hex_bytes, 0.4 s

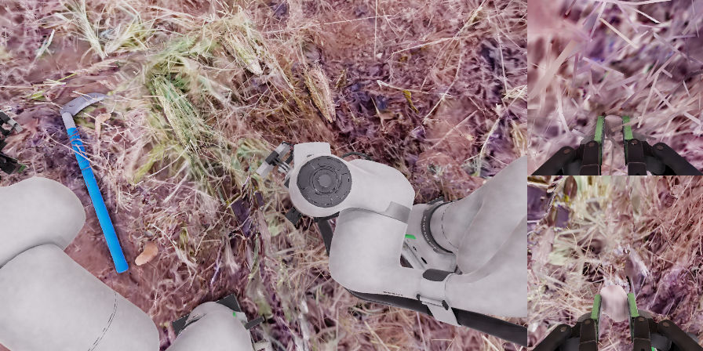R 102 768 105, 7 100 7, 65 -10 76, 32. L -695 925 220, 1 100 -4, 82 -3 -57, 23. Camera 933, 0 98 20, 100 0 0

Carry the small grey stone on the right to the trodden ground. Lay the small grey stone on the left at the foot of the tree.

642517BB687F8041E9FED8007F37FA80D80F8087BF
